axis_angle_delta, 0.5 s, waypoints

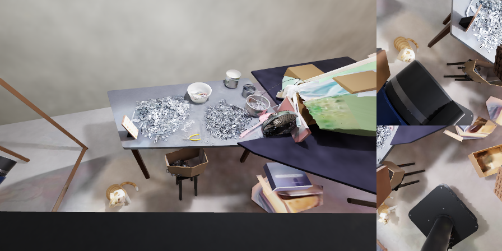R 248 -506 560, 29 2 -96, -67 -71 -22, 75. L 244 527 559, 54 0 -84, 51 -79 33, 75. Base. Camera 22 2 890, 63 0 -77, 0 -100 0

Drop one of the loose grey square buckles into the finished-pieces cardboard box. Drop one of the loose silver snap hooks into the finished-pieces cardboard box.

right position: 0.0 0.0 0.0; rotation: -0.74 0.67 -0.05 0.1
base: 2.5 0.3 0.0
